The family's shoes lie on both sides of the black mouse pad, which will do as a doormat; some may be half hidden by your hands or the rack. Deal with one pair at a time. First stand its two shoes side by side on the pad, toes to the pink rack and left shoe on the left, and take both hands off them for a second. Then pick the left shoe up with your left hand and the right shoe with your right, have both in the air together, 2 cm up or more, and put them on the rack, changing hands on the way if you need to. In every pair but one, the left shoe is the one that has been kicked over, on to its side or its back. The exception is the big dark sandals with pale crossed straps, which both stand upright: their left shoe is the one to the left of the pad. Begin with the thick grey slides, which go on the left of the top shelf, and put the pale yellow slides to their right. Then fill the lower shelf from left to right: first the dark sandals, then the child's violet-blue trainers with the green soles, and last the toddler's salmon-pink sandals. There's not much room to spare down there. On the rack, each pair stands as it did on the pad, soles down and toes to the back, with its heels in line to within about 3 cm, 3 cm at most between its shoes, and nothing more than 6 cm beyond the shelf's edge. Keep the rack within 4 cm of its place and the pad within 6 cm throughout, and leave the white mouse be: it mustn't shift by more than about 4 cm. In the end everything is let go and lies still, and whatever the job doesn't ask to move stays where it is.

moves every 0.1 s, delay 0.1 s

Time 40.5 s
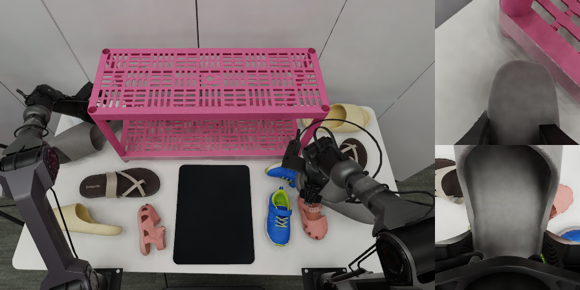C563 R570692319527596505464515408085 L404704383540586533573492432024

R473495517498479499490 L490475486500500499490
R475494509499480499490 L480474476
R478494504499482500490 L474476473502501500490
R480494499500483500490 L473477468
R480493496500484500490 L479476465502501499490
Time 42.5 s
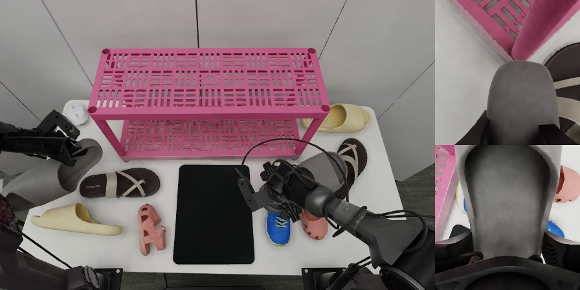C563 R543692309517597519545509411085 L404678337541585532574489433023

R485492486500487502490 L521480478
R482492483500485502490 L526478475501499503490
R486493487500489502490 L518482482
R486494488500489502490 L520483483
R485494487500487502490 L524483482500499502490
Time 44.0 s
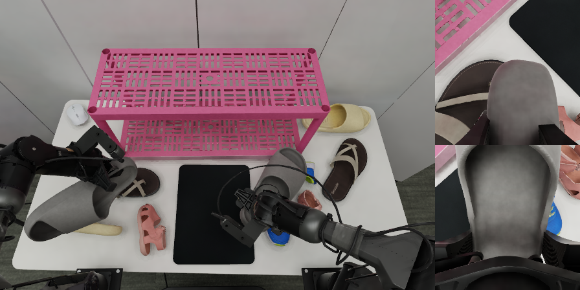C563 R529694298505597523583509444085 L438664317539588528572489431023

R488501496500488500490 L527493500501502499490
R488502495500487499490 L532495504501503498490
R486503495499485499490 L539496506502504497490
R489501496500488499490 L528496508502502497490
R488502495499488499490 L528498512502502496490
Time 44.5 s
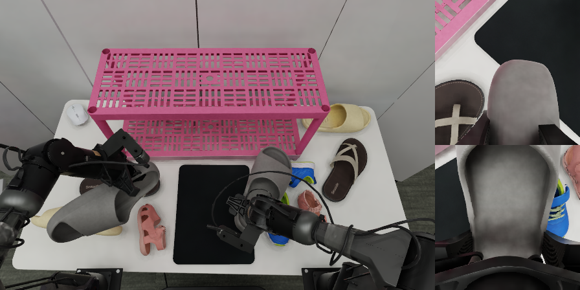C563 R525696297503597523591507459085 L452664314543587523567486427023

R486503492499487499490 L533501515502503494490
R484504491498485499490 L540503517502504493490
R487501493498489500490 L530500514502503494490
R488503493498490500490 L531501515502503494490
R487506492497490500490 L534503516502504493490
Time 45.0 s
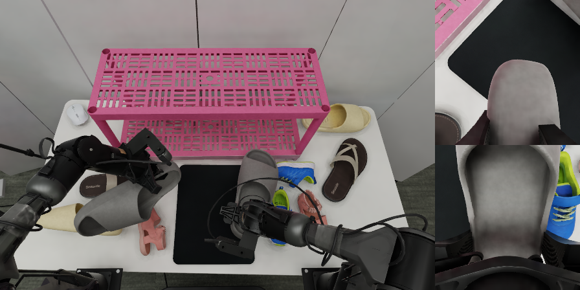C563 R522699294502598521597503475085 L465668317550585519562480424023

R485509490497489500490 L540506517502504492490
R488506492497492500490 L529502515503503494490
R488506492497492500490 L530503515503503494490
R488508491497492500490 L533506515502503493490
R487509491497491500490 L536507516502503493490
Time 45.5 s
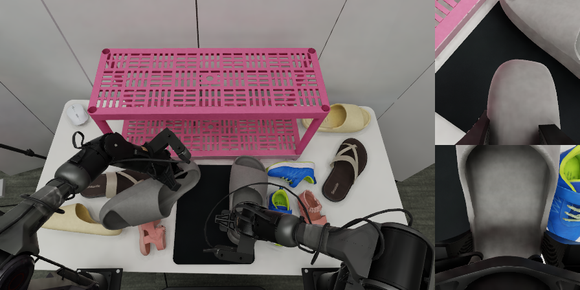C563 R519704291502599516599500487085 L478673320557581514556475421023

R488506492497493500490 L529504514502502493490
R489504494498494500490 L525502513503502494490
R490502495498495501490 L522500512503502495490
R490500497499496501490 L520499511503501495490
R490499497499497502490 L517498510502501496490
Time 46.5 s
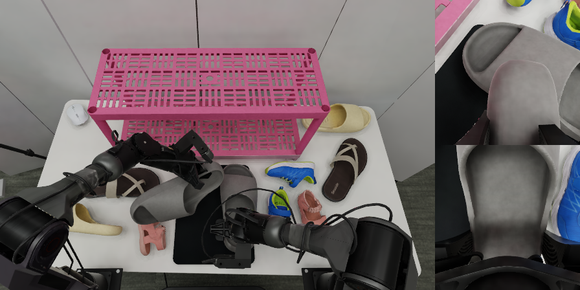C563 R516709287502599512600498499085 L493681323564576509549469418023

R492497498 L510494509502500497490
R492496499 L507493508502500497490
R492495499 L505491507503500498490
R492495500 L504491506503500498490
R493495500 L504491506502500498490
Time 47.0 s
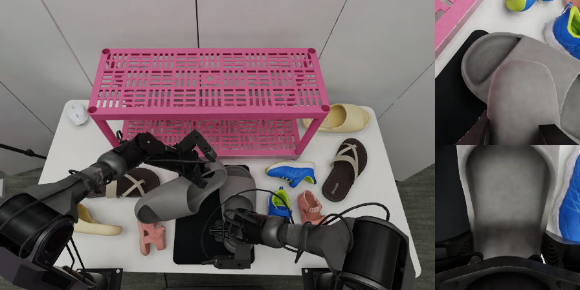C563 R516710287502599512600498501085 L495682324565575509549468419023

R495496500 L503491506502500498490
R498497499 L503493505
R499498500 L501496503
L500498501
hold
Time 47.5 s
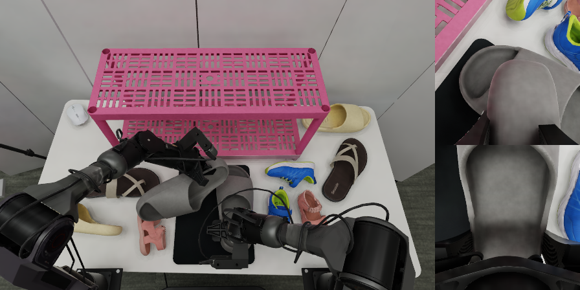C563 R514709287500599512600500501085 L496681325566574511548469418023

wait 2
R500504502504501501490
R499508505507501502490
R499514505507501502490
R500519504505500502490
R501520502
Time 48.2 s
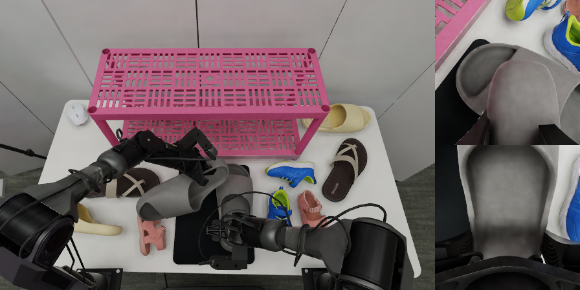C563 R513711288499599517600501500085 L496680325567574511548469418023

R501518500
R501512499
R502509499
R503507499
R503507499
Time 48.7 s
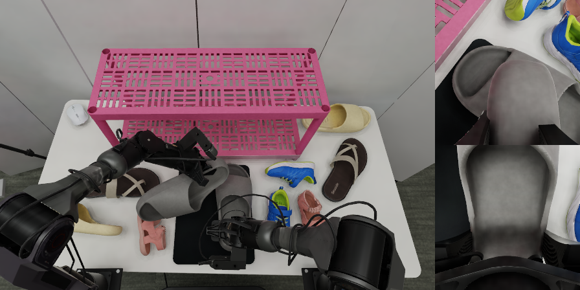C563 R513715289498598519600502499085 L496680325567574511548469418023

R503506499
R503506499
R503505499500499499515
R502504499500500499515
R502502499500500499512
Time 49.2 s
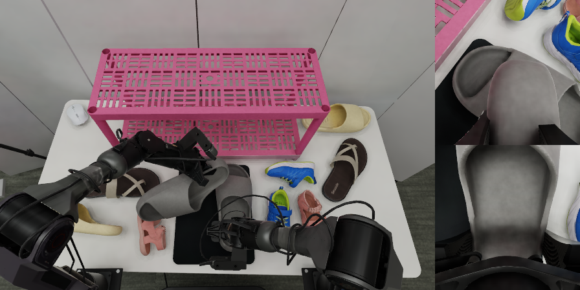C563 R513716289498598519600502500092 L496680325567574511548469418023

R502501499
hold
hold
hold
hold
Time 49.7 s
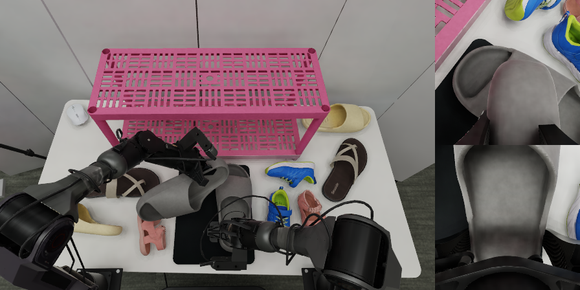C563 R514716288499598519600501501099 L496680325567574511548469418023

R501488497
R502475495
R500458493500502503500
R498446493499504506500
R494451498498507513492
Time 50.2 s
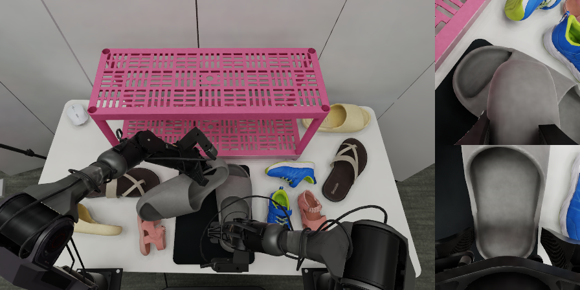C563 R514709287497598520600503500099 L496680325567574511548469418023

R491461502498509518492
R489473506498511521481
R489480508498512522484
R488483510498512524478
R486484511499512524485
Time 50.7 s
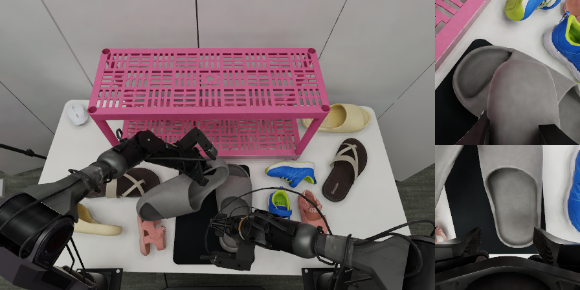C563 R511697287478596519596525486072 L496680325567574511548469418023

R486483511500513524478
R485482512501514524484
R485480512501515524479
R485479512502515524485
R485478512502516524491
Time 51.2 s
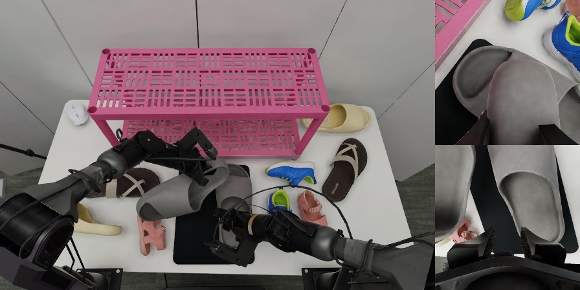C563 R506693290452584525578554468032 L496680325567574511548469418023

R486477513503516523500
R484476513503517522500
R482475513503518522500
R481481513503514517500
R484489513503510511500
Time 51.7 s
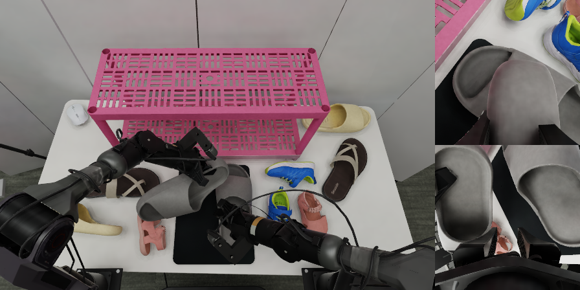C563 R500686294438568539552573455030 L496680325567574511548469418023

R487496511502506507500
R488497509501504505500
R488496509501503505500
R488495509502503505500
R487494509502503505500
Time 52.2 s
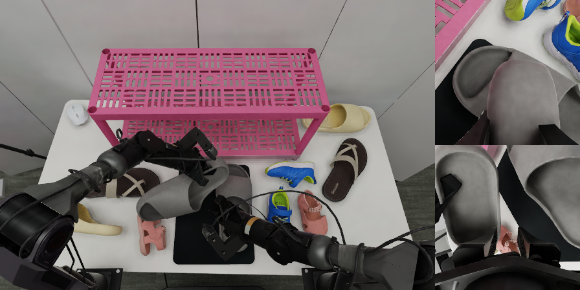C563 R497688296438566543547575453030 L496680325567574511548469418023

R487494509502503505500
R489493508502502504500
R492492506502502504500
R493491505502501503500
R494491505501501503500
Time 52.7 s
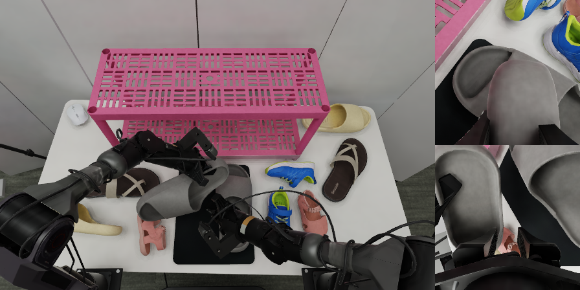C563 R495689298438564545545576453030 L496680325567574511548469418023

R495492505501501503500
R495493504501501503500
R496495503
R497496503
R499497502
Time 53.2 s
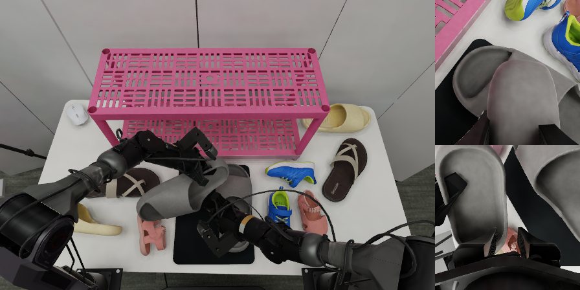C563 R494687298437563545543577453030 L496680325567574511548469418023

hold
hold
hold
R493508503502500499500
R487517506503501499500 L500499500
R483520510503501499500
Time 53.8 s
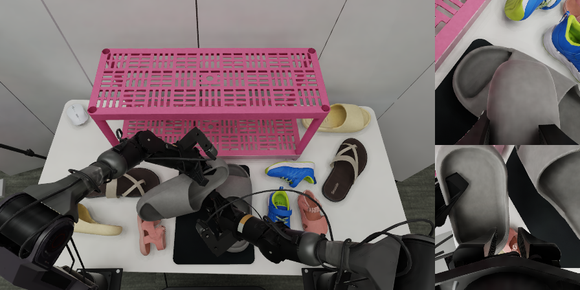C563 R493688299437562546543578454030 L496680325567574511548469418023

R482519511
R483515510
R486512509
R489510508
R492508507
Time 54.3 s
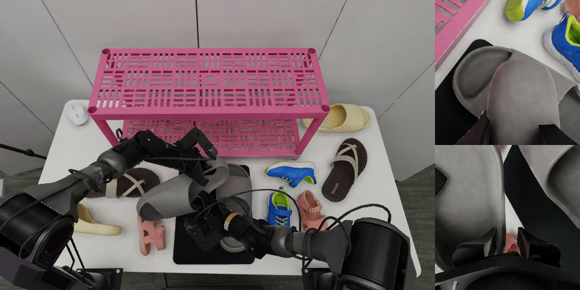C563 R485696303437562548543578455030 L496680325567574511548469418023

R496505506
R499502504
R501501503
R501501503
R501501502500500500470
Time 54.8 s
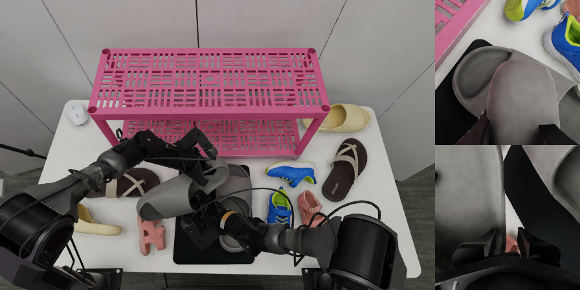C563 R484697304437562548543578455030 L496680325567574511548469418023

R501501502500500500470
R503504500499500498485
R505506498498501498491
R504506498498501498492 L500500500500500500540
R504506498498500498492 L500500500500500500540
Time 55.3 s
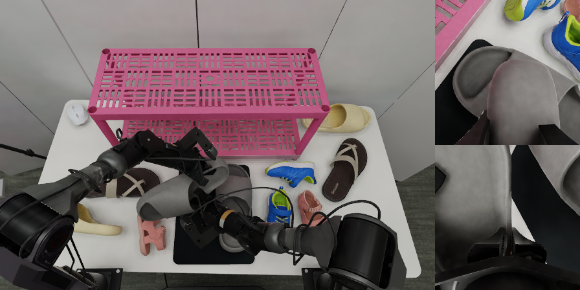C563 R483696305436560548542580457008 L496680325567574511547469418027

R503504499 L500500500500500500537
R499496502 L499502499500500500517
R496491503502500503493 L491493498
R496492503503500503493 L482484497
R496492503503500503493 L474476495500499500500
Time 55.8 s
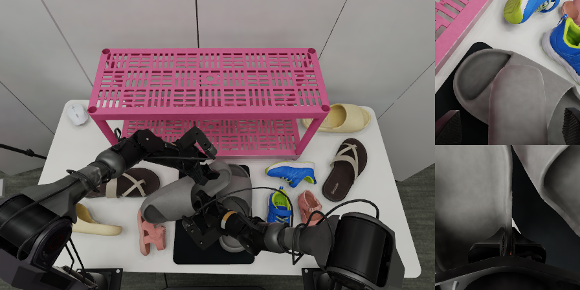C563 R485700304439564546545576454007 L495678325567573511547469417067

R496492502502500502493 L470474494500497501500
R497495501 L471476493500497501500
R496491492499502504493 L472480494501490499489
R494487482497504507493 L472482495503484497489
R493483471494507511493 L476487498504479496481
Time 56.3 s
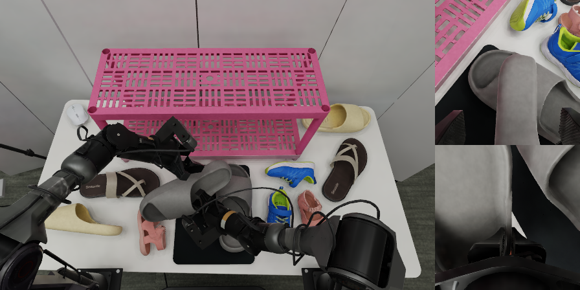C563 R484697304438562548542578454007 L484665324568571518552470420060

R495484463491510512493 L480489503506476495486
R499490474493508509493 L487495505504483496493
R501492475491509509493 L487496505504482495488
R501491473488510511493 L487496504505481495488
R501492470485511513493 L485495504506477493494
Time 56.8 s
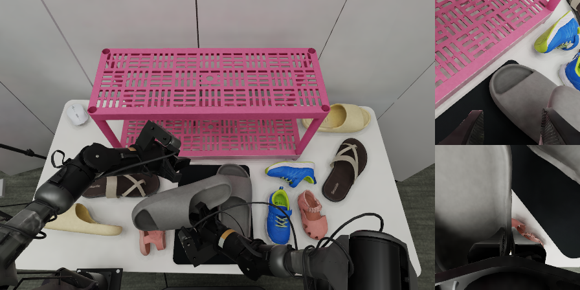C563 R482692292434557549525578443007 L477660324565565540569472433036

R503495473483511513493 L483494505507476493500
R504498479482510512493 L482495505507477493500
R503499483480510512493 L482496505507478493500
R502498487479509510493 L487499504505485495500
R501498489478508509493 L491502504502491498500
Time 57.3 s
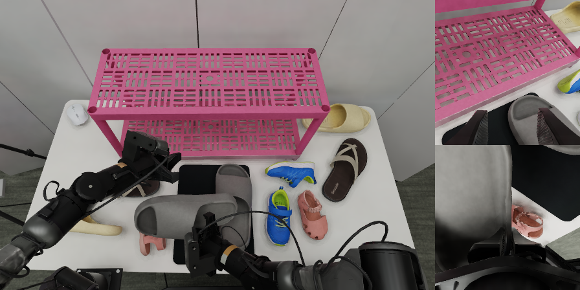C563 R482689283432556547501565424007 L472656325556553563582469452033

R499499491478507507493 L495504502501496500500
R496499494477506506493 L497505501
R492496498477505505493 L497505500
R489493499477505505493 L497505501
R486492501477505504493 L498504500
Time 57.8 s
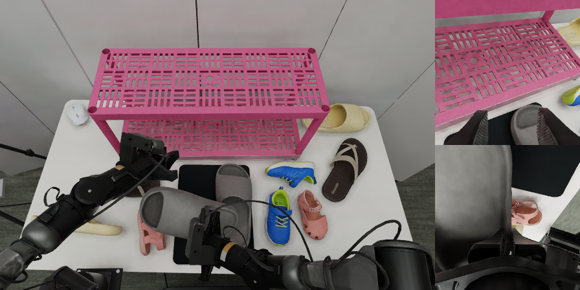C563 R480688281430561537484537409007 L471656325554551567584468456033

R485493502477506503493 L499503500
R483494504478507503493
R481496506479508502493
R480503508479510501493
R479509509480511501493
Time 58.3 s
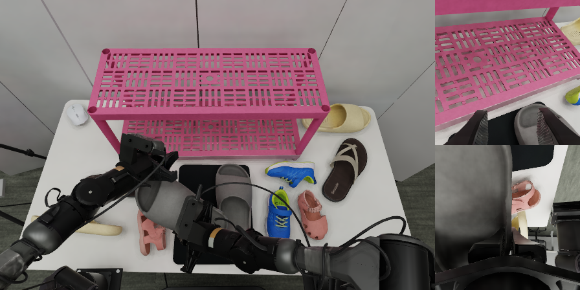C563 R473683284429565527469506405007 L470656325553551568585469457033

R480514510481512501493
R481516511481513501493
R484518513482514500493
R487518515482514500493
R493518517483516500493
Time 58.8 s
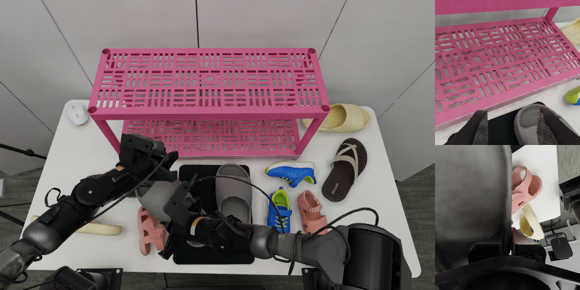C563 R464687289431568525451482415007 L470656325553551568585469457033

R498518518483517499493
R502518519483517500493
R502514512488511499493
R502510504493505499493
R501506499496501498493
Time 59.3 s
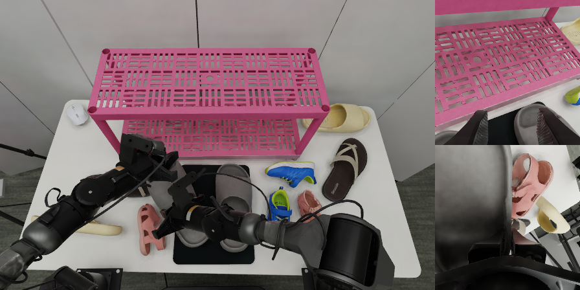C563 R464692297435571527434465433007 L470656325553551567585469457033

R500505497498499498493
R500505498498499498493
R501505498499498498493
R501505498
R501504499
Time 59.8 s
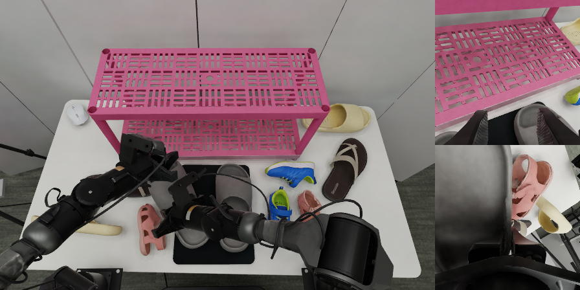C563 R464692297436573525434464435007 L470656325553551567585469457033

R500502499
hold
hold
hold
R500499500 L496500498501502504500
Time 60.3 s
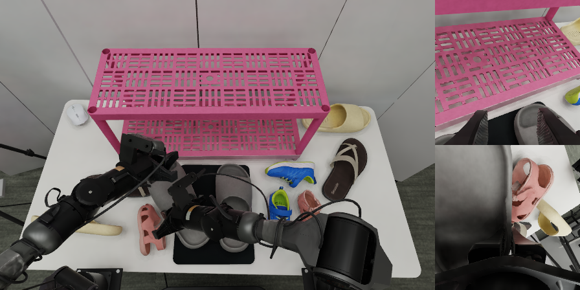C563 R464693296436573525434465433007 L470656325553551567585469457033

R500499501 L492500496503504507500
L488499491506507512500
L486497487508509514500
R502498500498501500493 L485495484509511517500
R504497500495503500493 L485494483509512518500
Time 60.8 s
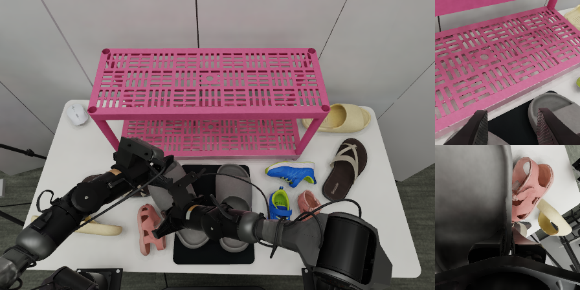C563 R464693297436573524434465434007 L467656323552553567584484448033

R505497499492505499493 L487492482509513518500
R504496498490507499493 L489491481509513519500
R506493499491509498493 L491489481509513519500
R508490501492511498493 L492486482510513519500
R513487507494513496493 L494484481510514518509
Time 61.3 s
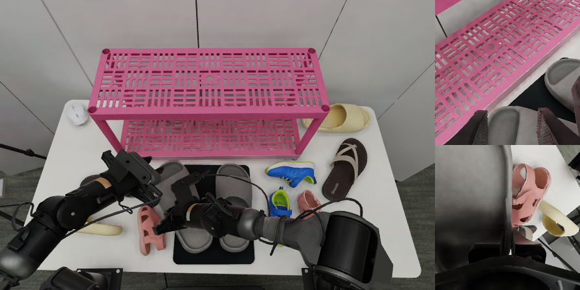C563 R466694296441578521427460444007 L462654315549558565573512433033

R517485510496513494493 L496485480510514518509
R523483520501514492493 L498488480509514518511
R527482528505515489493 L498490481509513517507
R523485526505512491493 L498492486507509512500
R521483530507512490493 L500494485507510511506
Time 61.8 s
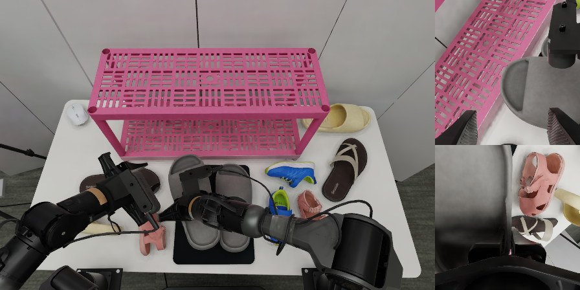C563 R474689304457585531413470461007 L461651307548563562550538422047

R520482533509512488493 L502496483507512513506
R516485526508510490493 L501496487506509510500
R513489527508510489493 L501498486506510511507
R510494529509511487493 L502499484507511512507
R508497522506508490493 L504502480508514514510
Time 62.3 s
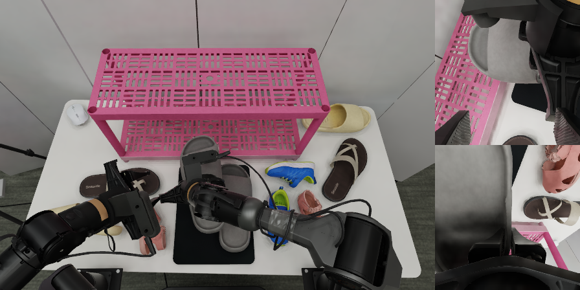C563 R479682315473585545405485471007 L464651300548566558529551419058

R507499512504505493493 L504505480508515515507
R505501504502502497493 L505509480508515516510
R504502502 L505513480507515516507
R503502501 L505516481507515516511
R503502500 L506517482507515516508
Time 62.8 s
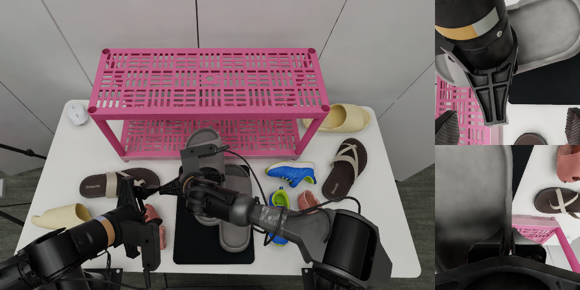C563 R480682318478585548404490474008 L467655291548569554499562422073

R502502500 L507519483507515516511
R503502500 L508520484507515516508
R502502499 L509524487507515517511
R502502499 L510525488507515517508
R501502499 L512524491507515517510
